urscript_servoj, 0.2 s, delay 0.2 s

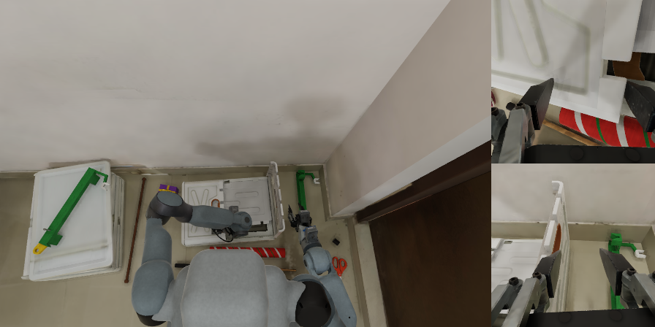R joints -112 57 39 131 32 -21 5, 360 -267 321, 83 14 -54, 17 -99 -1, 45. L joints 4 -79 89 -83 -150 -5 -79, 267 95 73, -4 40 -91, 7 -91 -40, 70. Camera 65 -25 1568, 37 -1 -93, 0 -100 2
servoj([-1.9595, 0.9930, 0.6825, 2.2796, 0.5660, -0.3687, 0.0917]) # right
rq_move(142) # right
servoj([0.0758, -1.3707, 1.5613, -1.4529, -2.6112, -0.0888, -1.3851]) # left
rq_move(79) # left

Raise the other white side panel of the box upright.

servoj([-1.7626, 1.0566, 0.4740, 2.2858, 0.5226, -0.4874, 0.2790]) # right
rq_move(143) # right
servoj([0.0396, -1.3415, 1.5518, -1.5268, -2.6205, -0.1032, -1.4120]) # left
rq_move(78) # left
